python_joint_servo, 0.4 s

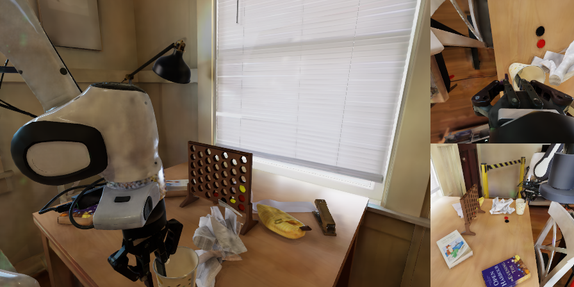R joints 2 -1 -26 -161 8 165 60, 369 -160 101, 11 1 -99, 99 -1 11, 24. Camera 181 -494 446, 70 67 -24, 70 -72 1
arm.servo_j([0.042, -0.022, -0.460, -2.802, 0.137, 2.875, 1.047])
arm.gripper.move(0.024)

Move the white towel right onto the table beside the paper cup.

arm.servo_j([0.043, -0.017, -0.460, -2.803, 0.123, 2.889, 1.060])
arm.gripper.move(0.000)
